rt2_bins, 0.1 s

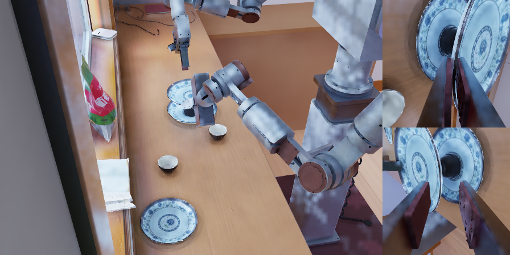R 430 -350 131, 0 75 -66, 0 -66 -75, 24. L 427 -131 103, -1 -74 -67, 0 -67 74, 4. Camera 633 935 867, -14 -77 -62, -98 17 0

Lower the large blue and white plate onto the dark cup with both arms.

0 128 128 128 128 128 128 183 128 124 127 128 128 128 255
